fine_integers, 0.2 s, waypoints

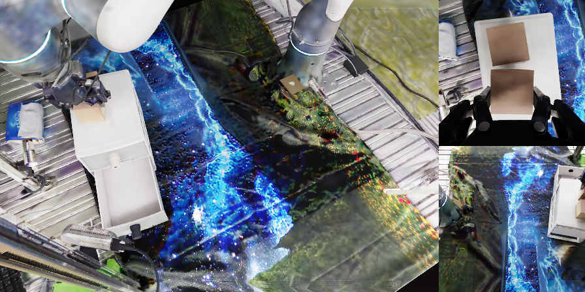R 672 -10 266, -8 -25 -97, -95 31 0, 57. Camera 614 504 895, -24 -39 -89, -88 47 3
67150,-978,26634,17194,-23584,2276,5735

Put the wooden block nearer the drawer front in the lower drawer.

67131,-741,26659,17213,-23592,2241,1696
